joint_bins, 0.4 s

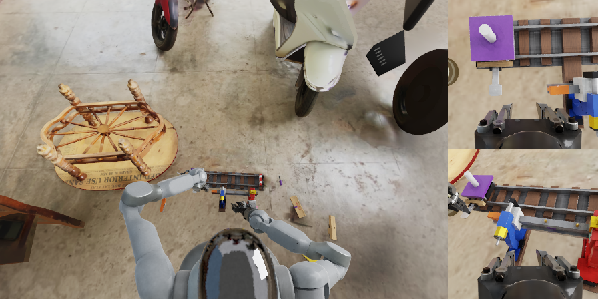R joints -42 52 -33 99 78 -22 34, 412 -31 151, 48 38 -79, 25 -92 -29, 35. L joints -12 -60 87 -72 -138 31 -39, 495 169 136, 7 0 -100, -8 -100 -1, 40. Camera 46 17 1541, 47 1 -88, 0 -100 -1

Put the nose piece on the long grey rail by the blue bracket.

134 116 120 132 112 119 118 94 126 148 140 113 147 118 146 106
